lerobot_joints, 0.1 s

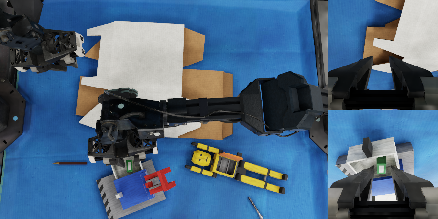R joints 3 57 -53 22 90 85, -110 94 70, -38 -9 -92, 15 -99 4, 24. L joints 30 -24 48 -6 51 -67, 110 236 140, 5 -26 -97, 17 -95 26, 23. Camera -129 24 789, 20 -2 -98, 1 -100 2
{"right_j1.pos": 3.4, "right_j2.pos": 57.0, "right_j3.pos": -53.1, "right_j4.pos": 21.9, "right_j5.pos": 90.2, "right_j6.pos": 84.5, "right_grip.pos": 35, "left_j1.pos": 29.9, "left_j2.pos": -23.7, "left_j3.pos": 48.4, "left_j4.pos": -6.2, "left_j5.pos": 51.0, "left_j6.pos": -67.4, "left_grip.pos": 34}

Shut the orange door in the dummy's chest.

{"right_j1.pos": 2.6, "right_j2.pos": 54.3, "right_j3.pos": -56.1, "right_j4.pos": 21.2, "right_j5.pos": 93.4, "right_j6.pos": 83.5, "right_grip.pos": 35, "left_j1.pos": 29.9, "left_j2.pos": -23.7, "left_j3.pos": 48.4, "left_j4.pos": -6.2, "left_j5.pos": 51.0, "left_j6.pos": -67.4, "left_grip.pos": 36}
